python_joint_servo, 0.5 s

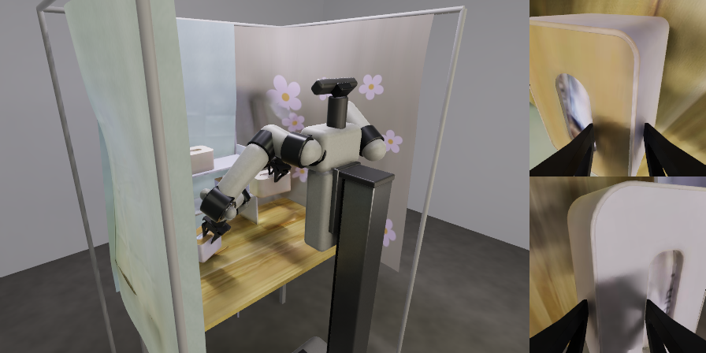R joints -33 48 -71 -146 -88 85 -99, 371 -85 304, 40 2 -92, 91 -11 40, 45. L joints -8 61 -47 -132 -24 74 -25, 375 258 121, 40 25 -88, -81 -34 -47, 40. Camera -629 809 795, 72 -60 -34, -64 -77 0
right.servo_j([-0.581, 0.844, -1.239, -2.555, -1.528, 1.491, -1.730])
right.gripper.move(0.045)
left.servo_j([-0.137, 1.072, -0.823, -2.296, -0.410, 1.296, -0.431])
left.gripper.move(0.040)

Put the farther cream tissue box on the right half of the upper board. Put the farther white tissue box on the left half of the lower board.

right.servo_j([-0.814, 0.779, -1.267, -2.554, -1.367, 1.514, -1.742])
right.gripper.move(0.038)
left.servo_j([-0.138, 1.065, -0.826, -2.286, -0.423, 1.305, -0.418])
left.gripper.move(0.032)
